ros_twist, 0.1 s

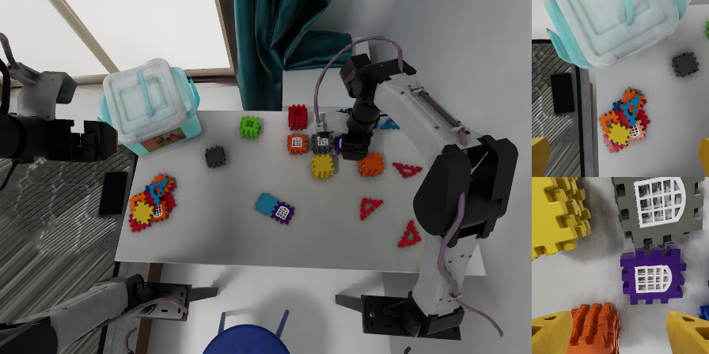R 408 -181 75, -1 0 -100, 100 -10 -1, 59. L 273 348 309, 47 0 -88, -2 -100 -1, 94. Camera 54 -5 719, 36 6 -93, 6 -100 -4

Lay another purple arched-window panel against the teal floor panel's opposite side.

right_twist: {linear: {x: 0.006, y: 0.006, z: -0.050}, angular: {x: 0.00, y: 0.03, z: -0.01}}
right_gripper: {position: 0.060}
left_twist: {linear: {x: 0.000, y: 0.000, z: 0.000}, angular: {x: 0.00, y: 0.00, z: 0.00}}
left_gripper: {position: 0.094}
